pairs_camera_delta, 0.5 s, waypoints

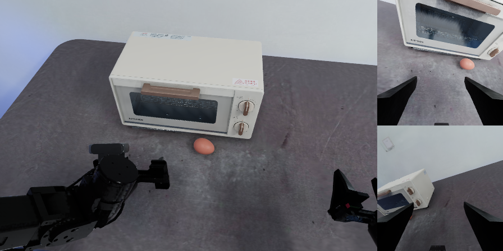R 302 97 479, -5 -68 73, 93 23 29, 88. L -102 80 599, 26 -31 91, 96 -2 -28, 86. Camera 611, 0 -64 -77

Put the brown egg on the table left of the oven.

L: position x=+130 y=-12 z=+55 rotation rx=-7.4 ry=-13.6 rz=+9.3 grip=-4
